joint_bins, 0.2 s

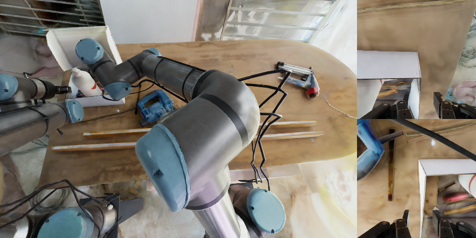R joints 124 -53 82 -137 -102 32, 598 213 114, 38 1 -93, -1 100 1, 43. L joints 96 -76 128 -174 -92 3, 555 470 103, 53 2 -85, -4 100 0, 44. Camera 78 -9 766, 40 -7 -91, -9 -100 4

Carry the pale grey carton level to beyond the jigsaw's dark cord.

128 124 129 130 128 128 128 129 123 129 133 127 129 129
